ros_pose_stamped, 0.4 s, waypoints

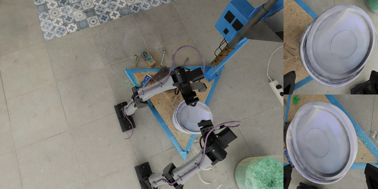R 393 -45 325, 29 41 -87, 5 -91 -41, 90. L 387 139 330, 30 -46 -84, -13 -89 44, 90. Camera 42 10 1262, 10 26 -96, 94 -35 0
right_pose: {position: {x: 0.3928, y: -0.0446, z: 0.3245}, orientation: {x: -0.966, y: 0.008, z: -0.151, w: 0.211}}
right_gripper: {position: 0.0895}
left_pose: {position: {x: 0.3867, y: 0.1389, z: 0.3298}, orientation: {x: 0.958, y: -0.029, z: 0.162, w: 0.235}}
left_gripper: {position: 0.0895}

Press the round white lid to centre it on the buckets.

right_pose: {position: {x: 0.3885, y: -0.0653, z: 0.3124}, orientation: {x: -0.976, y: 0.031, z: -0.126, w: 0.173}}
right_gripper: {position: 0.0896}
left_pose: {position: {x: 0.3927, y: 0.1680, z: 0.3111}, orientation: {x: 0.974, y: 0.002, z: 0.146, w: 0.172}}
